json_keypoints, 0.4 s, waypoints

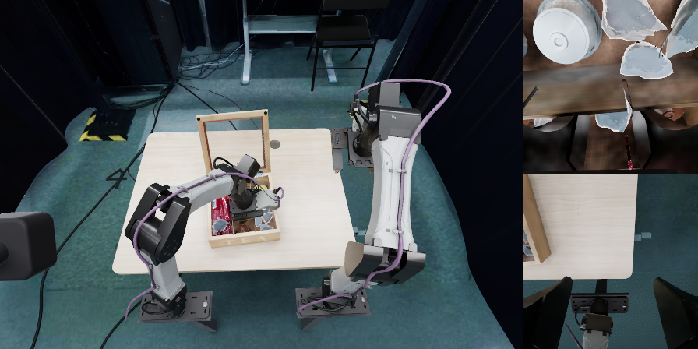R 277 -275 298, 43 -1 -90, -1 -100 1, 86. L 276 32 34, 0 -28 -96, -100 -1 1, 43. Camera -133 -29 884, 56 0 -83, -3 -100 -1
{"right": {"points": [225.2, -273.7, 406.2, 277.6, -221.8, 297.6, 276.5, -328.0, 298.3]}, "left": {"points": [276.5, 66.1, 148.7, 244.7, 31.9, 33.8, 307.3, 32.3, 33.4]}}

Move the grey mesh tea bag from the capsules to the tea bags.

{"right": {"points": [225.1, -273.5, 406.1, 277.4, -221.3, 297.5, 276.3, -328.1, 298.1]}, "left": {"points": [274.6, 67.1, 146.2, 242.9, 34.3, 31.0, 304.6, 35.3, 30.2]}}
